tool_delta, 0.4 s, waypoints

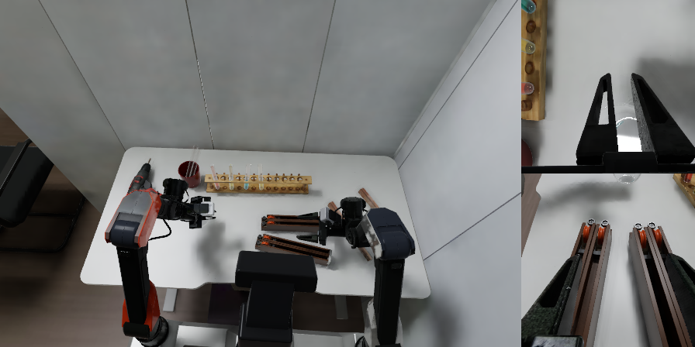R 147 928 410, -96 24 12, 12 -1 99, 64. L -158 971 476, 67 70 25, 3 31 -95, 15. Camera 1042, 1 83 56, 100 -1 0

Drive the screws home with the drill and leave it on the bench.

R500500500500500500501 L406456402498455534501
